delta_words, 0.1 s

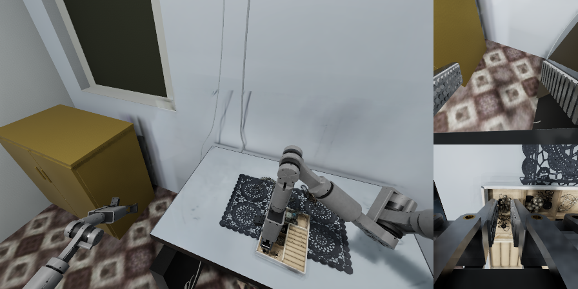R 159 628 309, 0 100 2, 42 -2 91, 15. L -423 750 541, 2 68 74, 100 -3 -1, 81. Base. Camera 683, 0 59 81, 100 1 0

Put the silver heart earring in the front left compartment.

R down 2 away 1 tipaway 0 close 2 L right 0
